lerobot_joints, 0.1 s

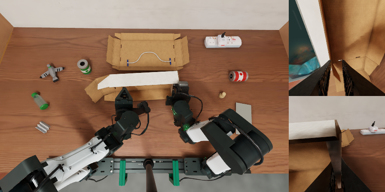R joints 34 103 17 70 30 9, 355 -123 100, 97 3 -24, 4 -100 0, 9. L joints -50 72 19 30 -49 76, 298 105 162, 97 4 -26, -26 7 -96, 28. Camera 65 30 790, 32 -1 -95, 0 -100 1
{"right_j1.pos": 33.8, "right_j2.pos": 103.1, "right_j3.pos": 16.9, "right_j4.pos": 69.5, "right_j5.pos": 30.1, "right_j6.pos": 8.7, "right_grip.pos": 9, "left_j1.pos": -50.4, "left_j2.pos": 72.3, "left_j3.pos": 19.0, "left_j4.pos": 30.2, "left_j5.pos": -48.9, "left_j6.pos": 75.7, "left_grip.pos": 30}

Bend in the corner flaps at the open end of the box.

{"right_j1.pos": 32.6, "right_j2.pos": 92.2, "right_j3.pos": 20.4, "right_j4.pos": 46.8, "right_j5.pos": 28.0, "right_j6.pos": 12.3, "right_grip.pos": 0, "left_j1.pos": -54.5, "left_j2.pos": 66.1, "left_j3.pos": 26.9, "left_j4.pos": 1.6, "left_j5.pos": -54.2, "left_j6.pos": 53.7, "left_grip.pos": 29}
